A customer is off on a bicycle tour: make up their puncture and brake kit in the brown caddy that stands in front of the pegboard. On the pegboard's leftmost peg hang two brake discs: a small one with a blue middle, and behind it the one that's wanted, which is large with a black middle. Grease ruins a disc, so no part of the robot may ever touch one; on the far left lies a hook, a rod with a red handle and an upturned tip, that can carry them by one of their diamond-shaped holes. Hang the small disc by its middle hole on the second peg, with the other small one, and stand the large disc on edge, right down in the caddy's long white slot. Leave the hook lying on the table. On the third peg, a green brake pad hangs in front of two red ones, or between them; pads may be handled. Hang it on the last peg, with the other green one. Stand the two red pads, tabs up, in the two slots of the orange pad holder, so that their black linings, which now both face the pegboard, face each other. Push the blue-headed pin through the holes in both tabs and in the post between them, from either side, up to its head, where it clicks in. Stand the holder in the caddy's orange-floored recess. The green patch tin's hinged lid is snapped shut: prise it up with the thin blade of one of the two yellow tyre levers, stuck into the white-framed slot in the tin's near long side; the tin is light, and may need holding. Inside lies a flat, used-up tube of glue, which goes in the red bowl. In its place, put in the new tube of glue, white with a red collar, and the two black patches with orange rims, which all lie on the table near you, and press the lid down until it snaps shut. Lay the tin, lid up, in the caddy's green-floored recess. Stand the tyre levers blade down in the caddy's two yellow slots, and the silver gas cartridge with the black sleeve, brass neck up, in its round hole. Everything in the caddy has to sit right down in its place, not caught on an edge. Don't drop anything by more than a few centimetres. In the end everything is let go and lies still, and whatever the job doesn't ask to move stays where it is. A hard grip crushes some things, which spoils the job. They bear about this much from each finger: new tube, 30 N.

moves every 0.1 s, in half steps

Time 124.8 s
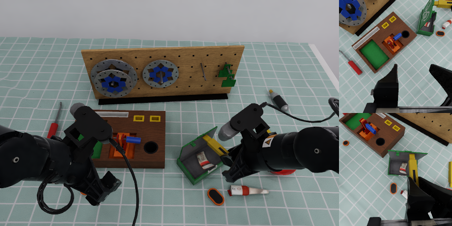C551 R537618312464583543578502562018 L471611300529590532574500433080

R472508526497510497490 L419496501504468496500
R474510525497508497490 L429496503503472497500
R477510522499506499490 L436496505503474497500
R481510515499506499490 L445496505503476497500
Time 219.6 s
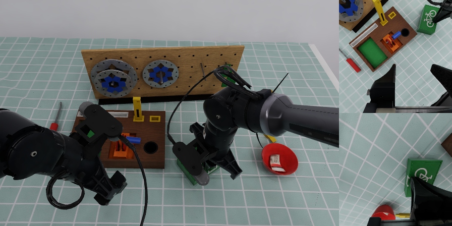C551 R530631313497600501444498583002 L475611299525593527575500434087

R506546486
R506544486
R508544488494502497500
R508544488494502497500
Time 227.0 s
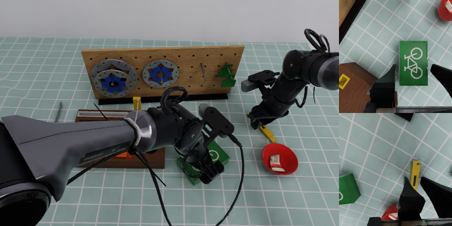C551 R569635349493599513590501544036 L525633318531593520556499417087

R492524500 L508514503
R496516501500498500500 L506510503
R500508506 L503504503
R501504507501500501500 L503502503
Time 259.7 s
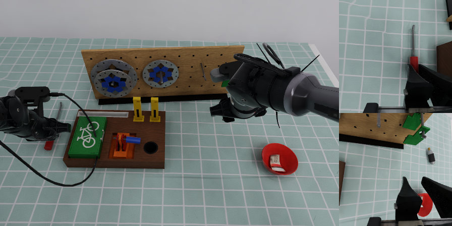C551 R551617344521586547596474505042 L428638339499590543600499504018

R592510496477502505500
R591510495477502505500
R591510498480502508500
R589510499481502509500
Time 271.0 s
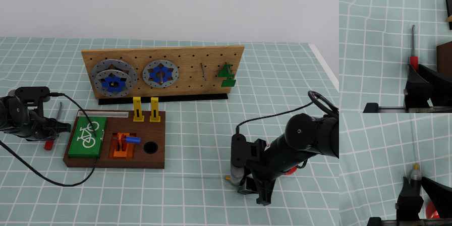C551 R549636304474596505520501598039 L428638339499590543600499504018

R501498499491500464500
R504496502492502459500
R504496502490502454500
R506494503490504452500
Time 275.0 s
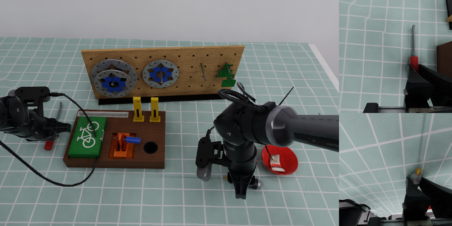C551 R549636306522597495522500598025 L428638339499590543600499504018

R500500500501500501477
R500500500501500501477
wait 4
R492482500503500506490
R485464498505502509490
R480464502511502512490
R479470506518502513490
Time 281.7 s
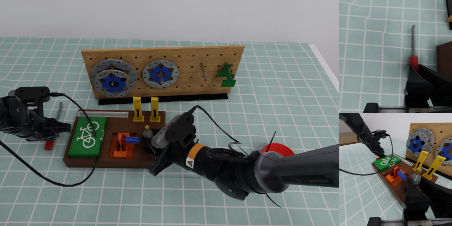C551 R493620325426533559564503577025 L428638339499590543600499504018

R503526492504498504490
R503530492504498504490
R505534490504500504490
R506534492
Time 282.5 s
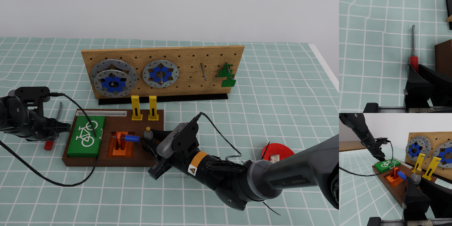C551 R492620325424519562563501578025 L428638339499590543600499504018

R506540489490500493490
R506540489489500491490
R506540489489500491490
R506540489489500491490
R506538489489500491490
R506538489490500493490
R506538489490500493490
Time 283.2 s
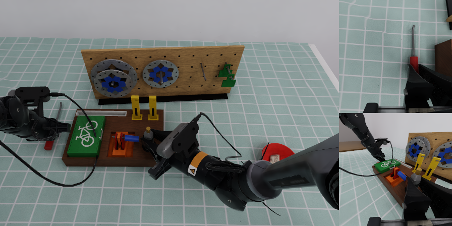C551 R492620325424519562563501578025 L428638339499590543600499504018

R506538489490500490490
R506538489490500490490
R506538489489500491490
R504528493489498491490
R502516496489498491490
R502510496488496490490
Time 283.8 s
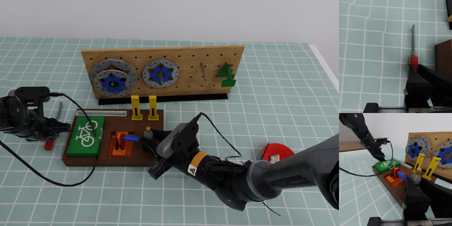C551 R492620325424520562563502577025 L428638339499590543600499504018

R501504499486496488490
R501498499489496488490
R501492499489498488490
R504490499492498491490
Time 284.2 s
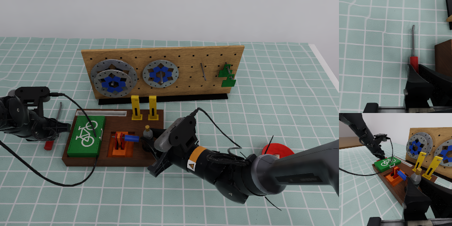C551 R492620326425528560563503578025 L428638339499590543600499504018

R503488500493498493490
R503498500495498494490
R503512500495500494490
R503510500
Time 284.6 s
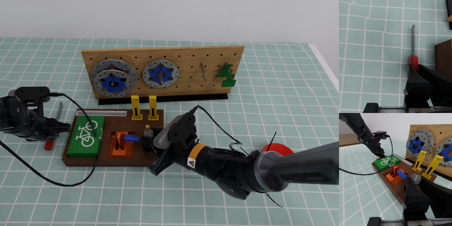C551 R493620326425531559563503578025 L428638339499590543600499504018

R504510502500502500490
R506518497
R509526495499500499490
R510530493
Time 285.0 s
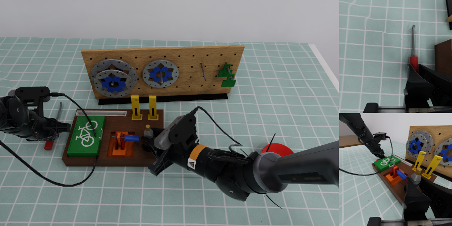C551 R493620326425529559563503578025 L428638339499590543600499504018

R509534495499500499490
R509538495500500500490
R510542493501502499490
R512544495501502499490
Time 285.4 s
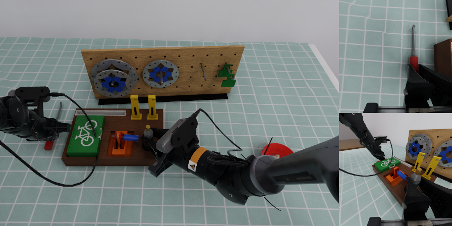C551 R492620326424522560562503578025 L428638339499590543600499504018

R512548492
R509542489495500494490
R503536489493498493490
R505538490492498491490
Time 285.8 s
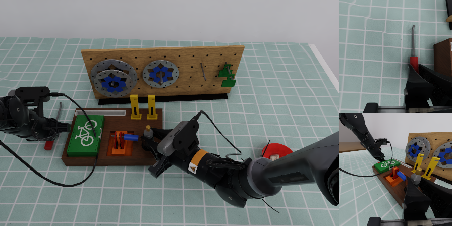C551 R492620326423519561562502578025 L428638339499590543600499504018

R505538490492498491490
R505538490490498490490
R505538490490500490490
R506538492490500490490
R505538490490500490490
R505538490490498490490
R505538490490498490490
R502528493489498488490
R500518497488498490490
R500514497485498487490
R499504499484498485490
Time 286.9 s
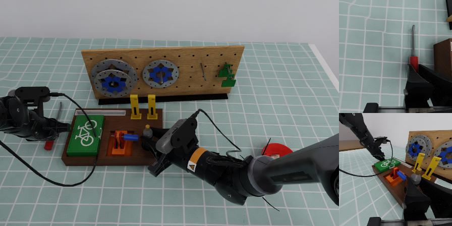C551 R492620326424523560562503578025 L428638339499590543600499504018

R499500499484498482490
R499494499485496484490
R501490499486496485490
R501486499489498488490
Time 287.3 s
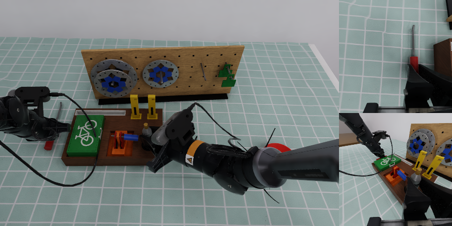C551 R492620327425534557562504578025 L428638339499590543600499504018

R501486499492498491490
R500484500496498493490
R500492500
R501500501500500497490
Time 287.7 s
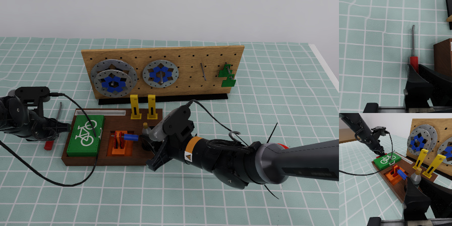C551 R492620327427539556562504578025 L428638339499590543600499504018

R503502500
R506506500500502500490
R504508499
R506512497
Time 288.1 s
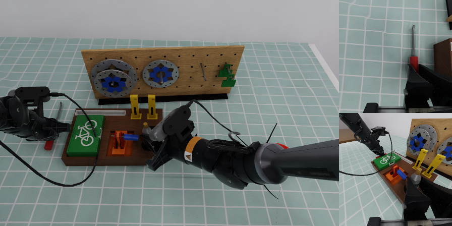C551 R492620327427538556562504578025 L428638339499590543600499504018

R506512495499500499490
R506514495
R503510494
R502504493
R500506492
R502506493
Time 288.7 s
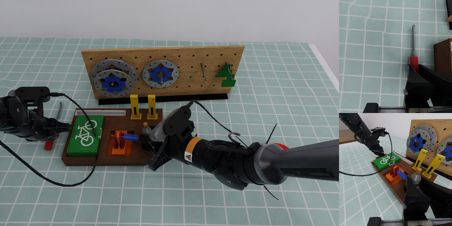C551 R492620327427538557562504578025 L428638339499590543600499504018

R502506493
R502506493
R502506493
R502506493
R503506494
R503506494
R502506496
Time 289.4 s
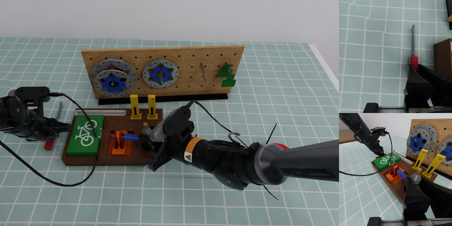C551 R492620327427538556562504578025 L428638339499590543600499504018

R502506496
R503504497
R503504497
hold
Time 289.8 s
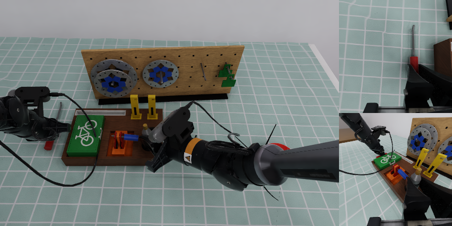C551 R492621326427539556562504578025 L428638339499590543600499504018

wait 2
R500506500
R497510500500498497490
R496510501
R496510501
R496512501
R494512503
R494510503
R493510504
R494512503
R494514503500500500490
R497518500
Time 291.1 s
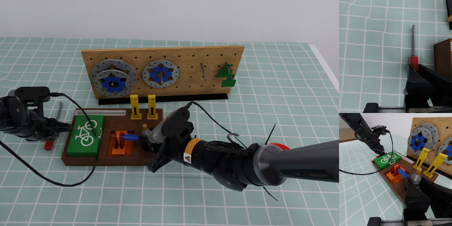C551 R492621326427539556562504578025 L428638339499590543600499504018

R500522497
R500522497
R502522496
R502520496
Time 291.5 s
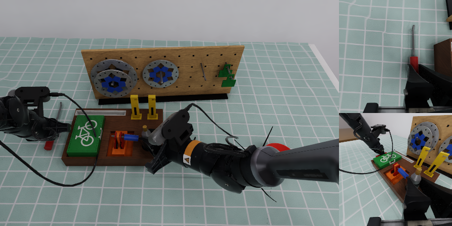C551 R491622326427538557562504578025 L428638339499590543600499504018

R501510499
R500504503
R499504501
R500506500
R500504500
R499504501
R500506500
R500506500
R500504500
R500504500
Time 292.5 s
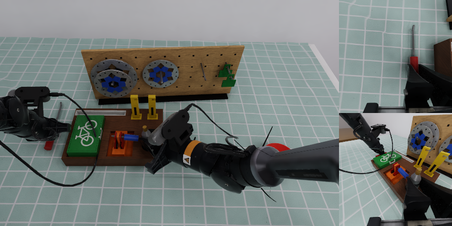C551 R491622326427538556562504578025 L428638339499590543600499504018

hold
R501510499504500504490
R504518496507500507490
R504514496507500507490
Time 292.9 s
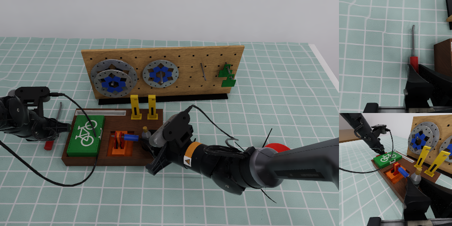C551 R492623326426536557562504579025 L428638339499590543600499504018

R506516497508500509490
R507520496510502510490
R509520497511502512490
R510518499511502509490
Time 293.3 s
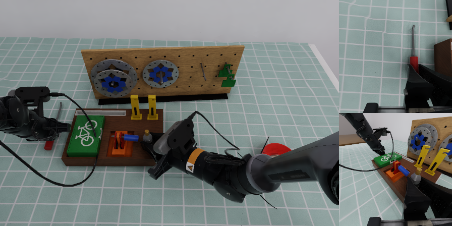C551 R492625326424529558561503579025 L428638339499590543600499504018

R504506499508502506490
R499496501504502504490
hold
hold
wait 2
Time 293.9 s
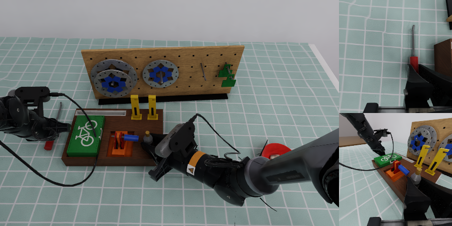C551 R492625325423527559561503579025 L428638339499590543600499504018

R500498503501500501514 L504476499
R501498501503500500514 L507454499501502501490
R500498500503500500511 L519432488504498499490
R499492501 L530418483507494496490
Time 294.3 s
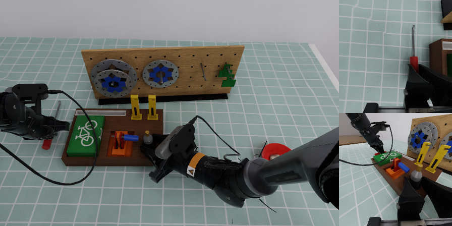C551 R493627325424528558562503579037 L429633337499591542600499505018

R497488503 L540412479509490495490
R497488503 L543418473506490495490
R497488503 L545420472506492495490
R497488503 L530444480504494496490
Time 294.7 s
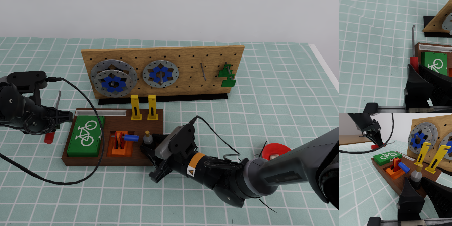C551 R493627325424528559562503579037 L436620333500589545600496509018

R506484497 L537448482503496497490
R513480491504498504500 L549446482503496497490
R519480485506498503500 L560436479506498497490
R529480484 L570440484506498497490
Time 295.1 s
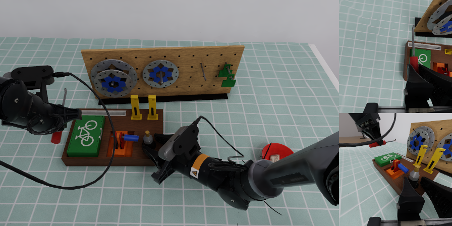C551 R495625324424526559562502579037 L444613329500589545599495510018

R535482481 L575450487504500499490
R539484480501500499500 L580458489501500499490
R550484483499504499500 L584468490499502501490
R563482488497508497500 L585474492497500503490
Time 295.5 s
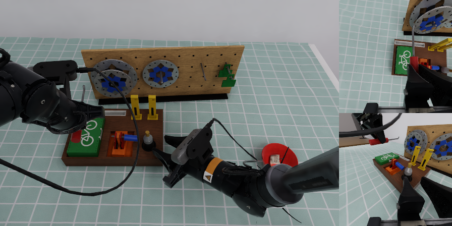C551 R502622321425526561563502577037 L458608327500590544600495508018

R567482492497512497500 L584482493497500503490
R574478494497514497500 L570492495496498504490
R581476496497516497500 L557496496497498506490
R585474497497518497500 L548496499500498506490
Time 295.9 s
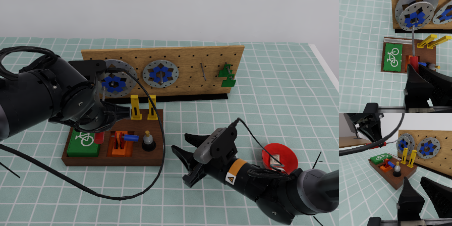C551 R513618320430527566569502572037 L469607325498591542600498508018

R588476497499520499500 L530496505
R588476497499522499500 L514494512
R588478497499522499500 L504494516
R589476499500524500500 L501494518
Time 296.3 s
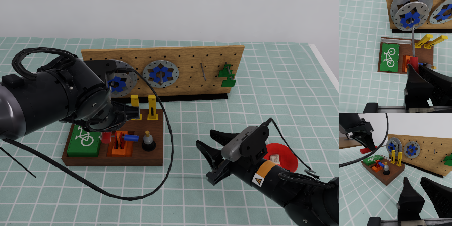C551 R527612320438526574577501564037 L472608326497591542600499508018

R586480499500522500500 L499494523
R578484499500520500500 L498494521
R561488498497516500500 L498494518
R548494496497514500500 L498496518
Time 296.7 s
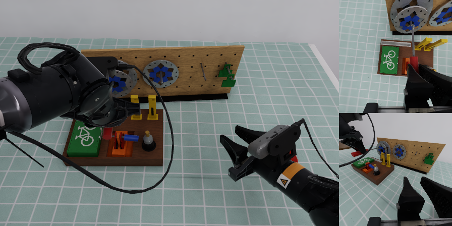C551 R538608320447524581584500555037 L472608329497590542600500508018

R540498493497512500500 L499496517
R536500494497510500500 L499496517
R531500495497508500500 L499494514
R528500498497508500500 L501494513
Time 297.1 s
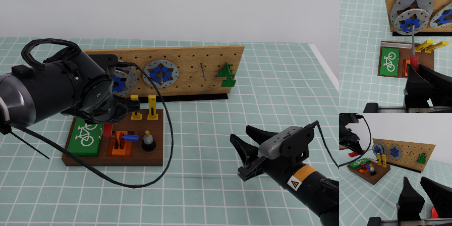C551 R543607320451523584586500550037 L472608330496591542600500508018

R524502497497508500500 L501494513
R520504495497506500500 L501496510
R513506496 L499496514
R509504497 L499496517
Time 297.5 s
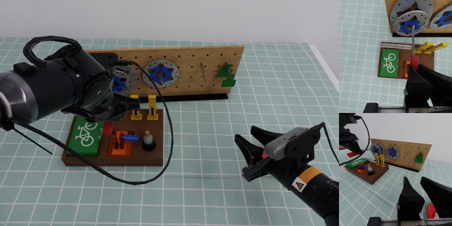C551 R545607320453523585587500549037 L472608332496591542600500508018

R506504497 L499496517
R506504497 L501494513
R506504497 L503494509
R504504499 L503494506
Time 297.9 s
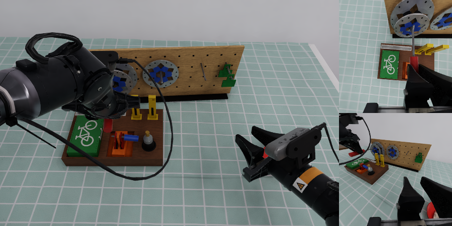C551 R546607319453523585587500548037 L471608333496591542600500508018

R503504500 L501496504
L501496504
L501496504
hold
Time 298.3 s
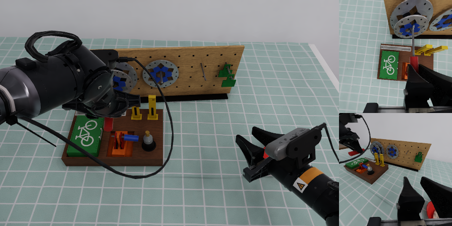C551 R546607319453524585588500548037 L472607334497590543600499508018

hold
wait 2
L499500501
L497500506
L495500510
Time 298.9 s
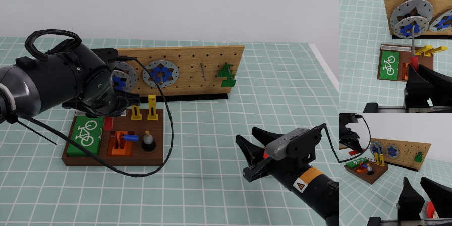C551 R546607319453524585588500548037 L471607334497590543600499509018

L495500513
L494500511497500500490
L495498510496500501490
L495496510
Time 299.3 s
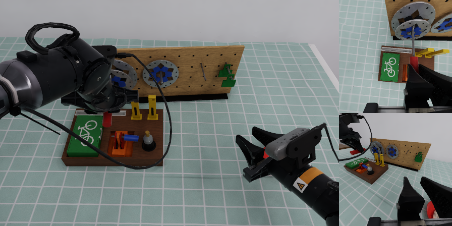C551 R546607319453524585588500548037 L471607336497591541600500509018

L497494511
L498492513
L498492513
L500488511
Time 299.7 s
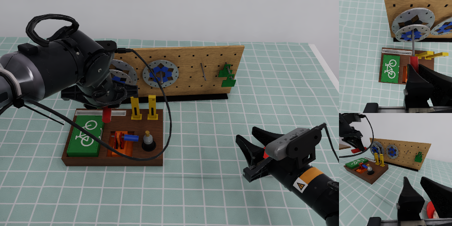C551 R546607319453524585588500548037 L470606338496591541600500509018

L500486508
L498472504503500500490
L499460501504500499490
L499462499
